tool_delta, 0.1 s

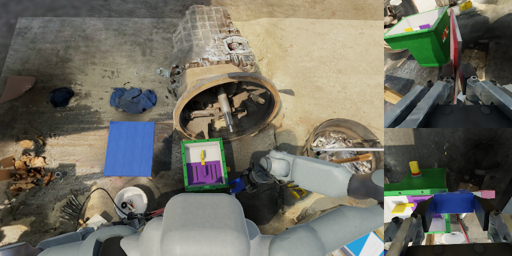R 206 1324 271, -30 95 -5, 11 -2 -99, 52. L -174 1384 152, 83 39 39, 30 26 -92, 8. Camera 1583, -1 93 38, 100 1 0

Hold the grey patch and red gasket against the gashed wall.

R500500500500500500459 L501501515496502498492
